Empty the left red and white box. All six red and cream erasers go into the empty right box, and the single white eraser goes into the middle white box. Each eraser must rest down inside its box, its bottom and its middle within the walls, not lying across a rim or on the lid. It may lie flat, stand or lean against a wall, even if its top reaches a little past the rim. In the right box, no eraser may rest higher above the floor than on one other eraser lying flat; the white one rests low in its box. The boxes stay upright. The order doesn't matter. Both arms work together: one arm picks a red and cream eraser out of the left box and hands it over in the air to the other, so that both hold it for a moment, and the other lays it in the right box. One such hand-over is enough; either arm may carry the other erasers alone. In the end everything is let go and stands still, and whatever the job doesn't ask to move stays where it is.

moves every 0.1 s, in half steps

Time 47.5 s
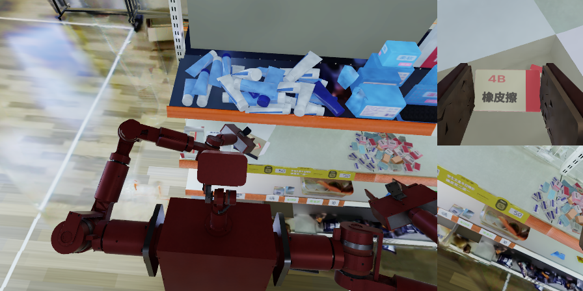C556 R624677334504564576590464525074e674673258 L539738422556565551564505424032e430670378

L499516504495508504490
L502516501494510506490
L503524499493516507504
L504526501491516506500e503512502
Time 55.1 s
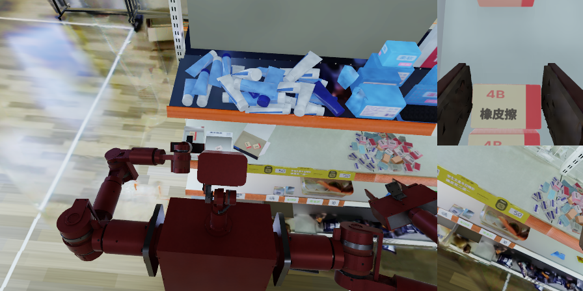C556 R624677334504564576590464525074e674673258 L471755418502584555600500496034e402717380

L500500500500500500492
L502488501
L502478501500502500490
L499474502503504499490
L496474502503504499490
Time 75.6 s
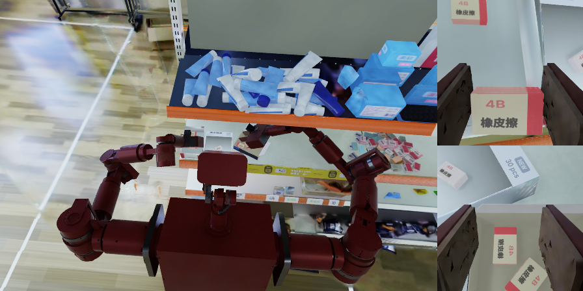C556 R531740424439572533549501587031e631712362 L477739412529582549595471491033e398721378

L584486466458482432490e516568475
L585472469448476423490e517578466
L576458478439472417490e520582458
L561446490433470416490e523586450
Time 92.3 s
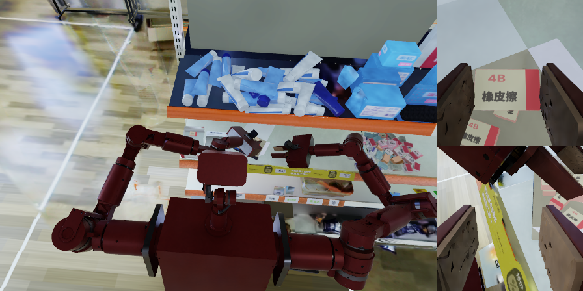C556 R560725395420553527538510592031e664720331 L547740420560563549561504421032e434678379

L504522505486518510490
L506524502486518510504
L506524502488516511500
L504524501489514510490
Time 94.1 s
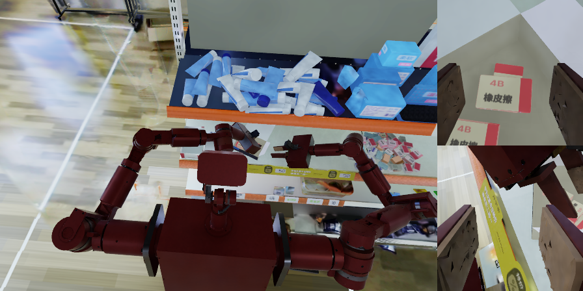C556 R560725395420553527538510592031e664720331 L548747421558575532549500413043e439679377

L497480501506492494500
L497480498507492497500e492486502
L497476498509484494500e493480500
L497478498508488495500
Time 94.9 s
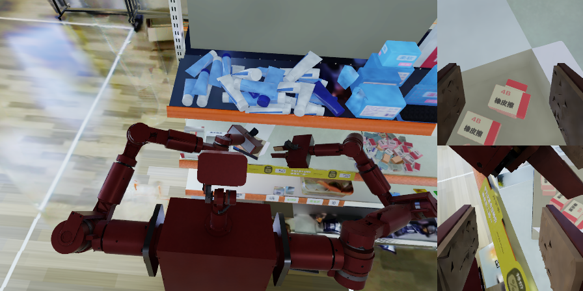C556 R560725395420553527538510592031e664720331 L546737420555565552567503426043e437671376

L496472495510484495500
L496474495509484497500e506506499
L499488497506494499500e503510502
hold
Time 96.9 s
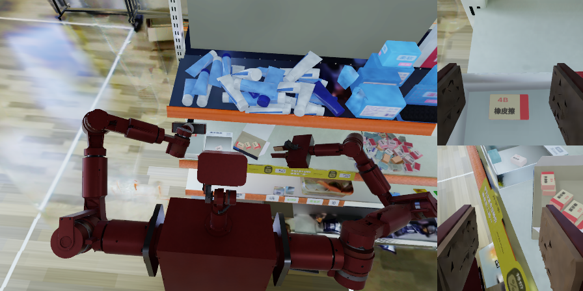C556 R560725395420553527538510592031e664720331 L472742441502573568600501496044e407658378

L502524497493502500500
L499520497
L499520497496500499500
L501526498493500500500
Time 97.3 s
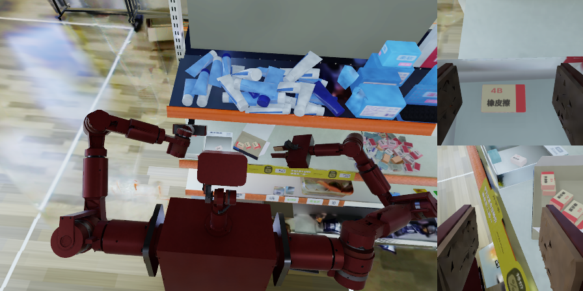C556 R560725395420553527538510592031e664720331 L473746440503576565600500496046e407660379

L501516498
L499516497494500501500
L498524499493500500500
L500526500493500500500
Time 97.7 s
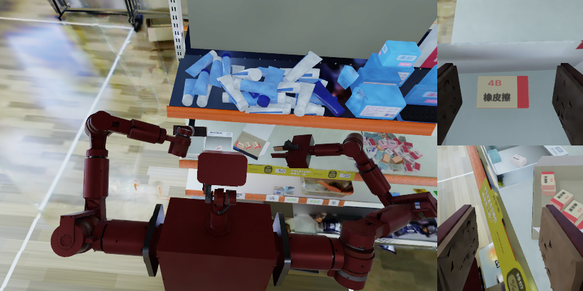C556 R560725395420553527538510592031e664720331 L473749440502578562600500496046e408662380

L500526500493500500500
L501524498
L500522500497500501500
L500512500497500501479
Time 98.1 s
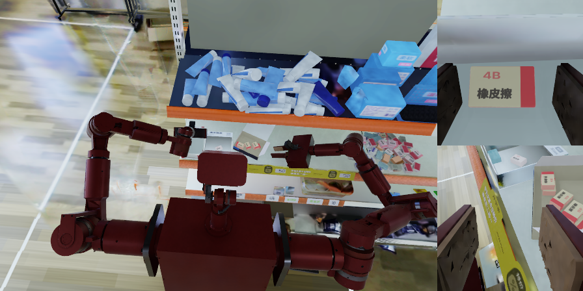C556 R560725395420553527538510592031e664720331 L473755440502581559600500496040e409665381

L500504500498500499479
L502500501500502500491
L502500501500502500492
L500500500500500500492
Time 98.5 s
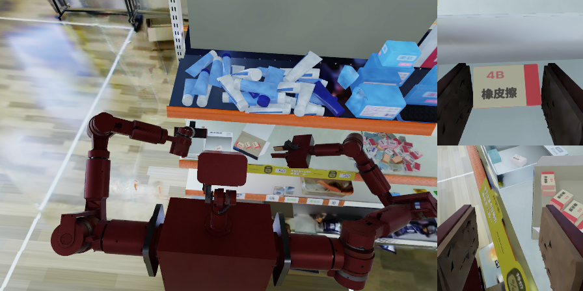C556 R560725395420553527538510592031e664720331 L473755440503581559600500495034e409665381

L500490500
L500478500504500501490
L500472500507500500490
L502472501507502500490
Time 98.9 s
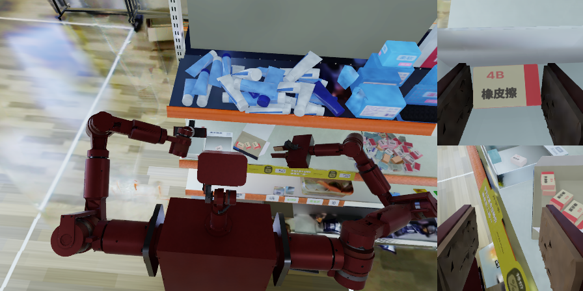C556 R560725395420553527538510592031e664720331 L472752439502580561600501496033e408663380

L502472501507502500490
L500472500507504500490
L500482500
L501482503506502499490
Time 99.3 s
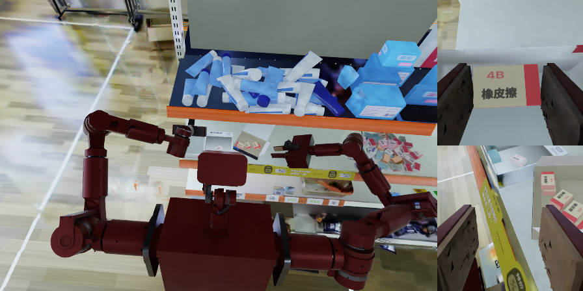C556 R560725395420553527538510592031e664720331 L473747439503577564600501494033e407661379

L502474501508502498490
L500482500
L500482500506502499490
L502474501508502498490
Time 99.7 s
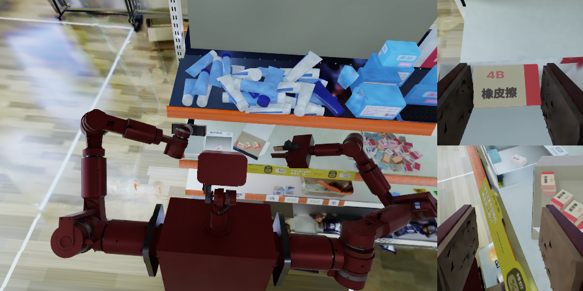C556 R560725395420553527538510592031e664720331 L473743439505574567600500493033e405659379

L502480501507502500490
L500492500
hold
hold
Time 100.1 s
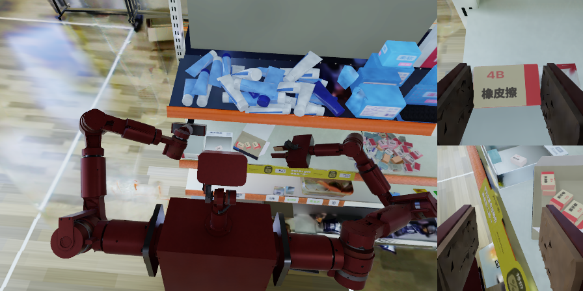C556 R560725395420553527538510592031e664720331 L473741439505572569600501492033e406658378

hold
L539500499500512500490e515504503
L634498485504542501490e554516504
L730496454512572500490e593532503
L773492418514586500490e611542498
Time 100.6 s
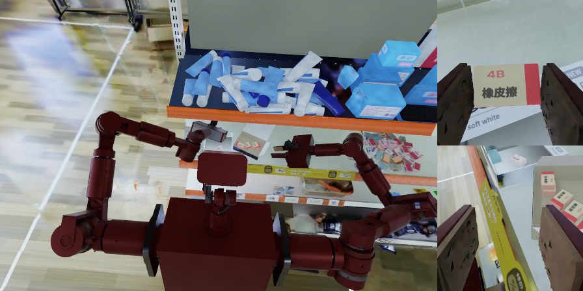C556 R560725395420553527538510592031e664720331 L508739433532568566589503454033e418662379

L747490398514580497490e603542493
L658494419509552497490e568530491
L559500464504518498490e528514497
L512500493
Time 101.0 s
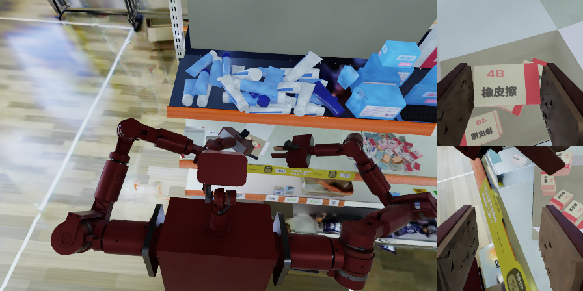C556 R560725395420553527538510592031e664720331 L537737420553563556570505429032e430667378

hold
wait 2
L501512503497508505490
L502524508492514509490
L503516507492508505490
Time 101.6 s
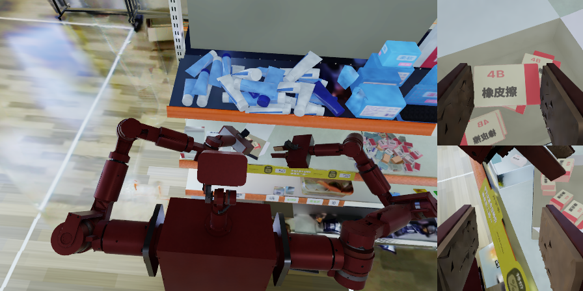C556 R560725395420553527538510592031e664720331 L537740421554567552566505425032e431667377

L504514505492510505490
L506522506490516508490
L502514504492508505490
L503516502492510505490e501518506
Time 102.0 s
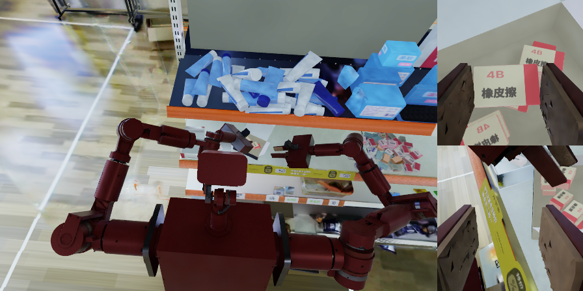C556 R560725395420553527538510592031e664720331 L537743422554572544560504420032e432666376

L507524504491518506490e501532510
L505528503490516505490
L503526502491516506490
L503524499491514506504
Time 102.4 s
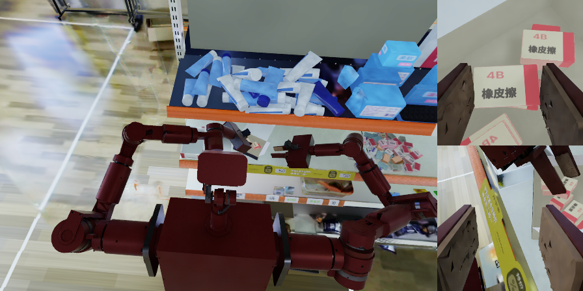C556 R560725395420553527538510592031e664720331 L538749424555577533547503412032e433673378

L501524498492512505500
L501514498494506501514
L501506498497500501510
hold
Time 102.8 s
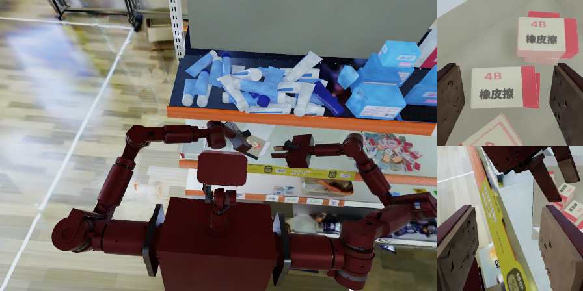C556 R560725395420553527538510592031e664720331 L538752424555579527543501410043e433678379

hold
hold
hold
L497488501502494497500
L496478502505488496500
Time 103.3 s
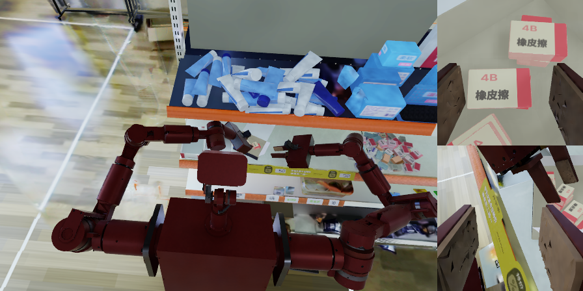C556 R560725395420553527538510592031e664720331 L539750423556578529546500411043e433676379

L496474502508484495500
L498472499509482494500
L498480499508492495500e492484497
L498480499508492495500e489492502
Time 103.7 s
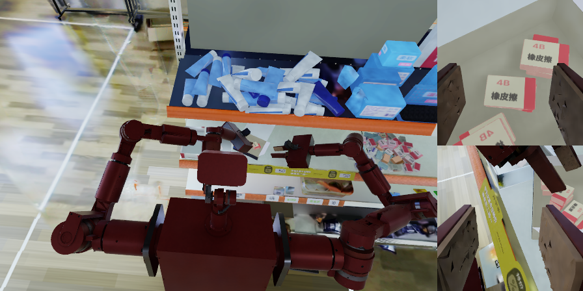C556 R560725395420553527538510592031e664720331 L538745423555574539556503417043e432669377

L498476499507484493500
L499476497508488495500
L498476496508488495500
L498472496509486494500
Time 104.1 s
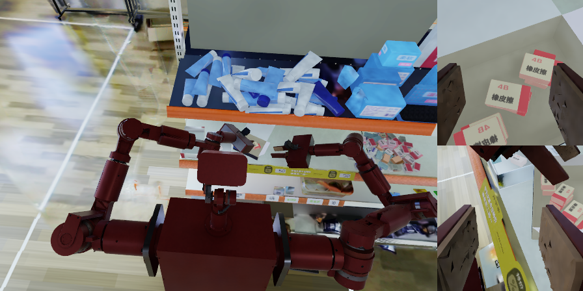C556 R560725395420553527538510592031e664720331 L537740422553569549565503424043e432666377

L499474497509488494500
L498474496509488494500e498506503
L498474496510486495500e502506501
L499476494508486495500
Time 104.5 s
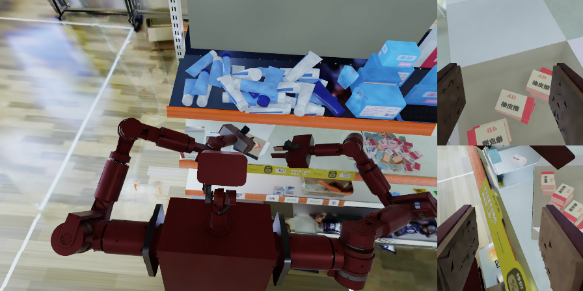C556 R560725395420553527538510592031e664720331 L537735422550563559573505432043e432666377

L501486496504494498500
hold
hold
hold
L487498491497498501500e490494501
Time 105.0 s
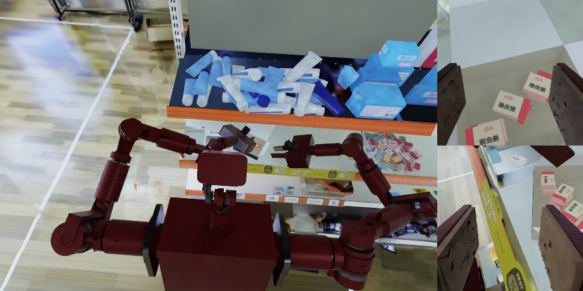C556 R560725395420553527538510592031e664720331 L536733421550562560574506433043e431665376

L449486472491496506500e461480505
L411472449486496510500e429464506
L392468432485496512500e415458502
L398468433490500512500e422464499
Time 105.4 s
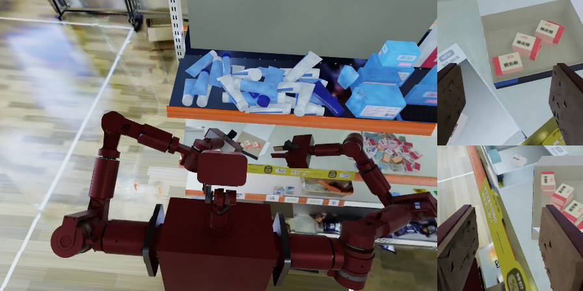C556 R560725395420553527538510592031e664720331 L518728409543572555575505434043e419659377

L431478455493502510500e447478497
L472490484e482492498
L496498499
hold
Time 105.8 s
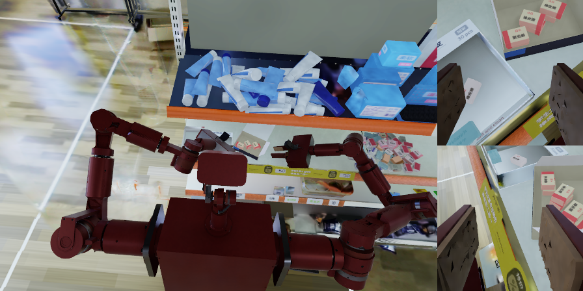C556 R560725395420553527538510592031e664720331 L512726405541574553574506433043e413656377

hold
hold
hold
hold
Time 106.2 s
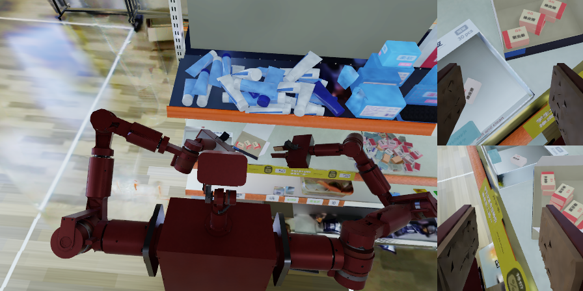C556 R560725395420553527538510592031e664720331 L512726405541574553574506433043e413656377

hold
hold
hold
hold
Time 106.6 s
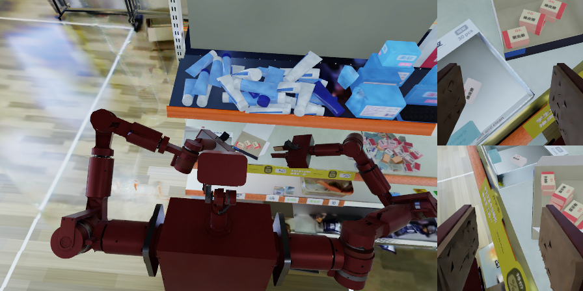C556 R560725395420553527538510592031e664720331 L512726405541574553574506433043e413656377

hold
hold
hold
hold
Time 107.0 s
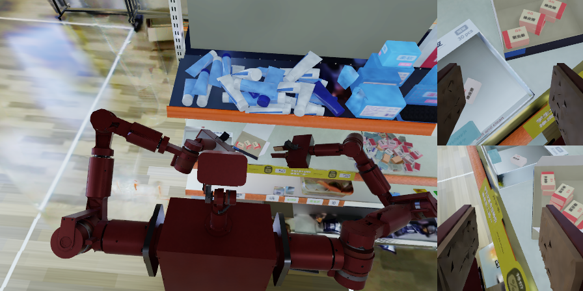C556 R560725395420553527538510592031e664720331 L512726405541574553574506433043e413656377

done
